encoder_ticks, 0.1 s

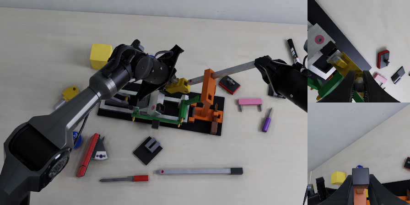R joints -4 81 -65 55 39 -14, 403 -220 297, 73 46 -51, -5 -71 -70, 17. L joints -32 120 -102 -14 49 -75, 429 -12 154, 33 -39 -86, 67 -55 50, 11. Camera -1 -14 951, 40 4 -91, 10 -99 0
2000,2971,1311,2675,2497,1891,17,1682,3412,887,1890,2604,1198,11

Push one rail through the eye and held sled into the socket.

2010,2976,1316,2675,2487,1894,0,1684,3415,884,1888,2607,1196,0
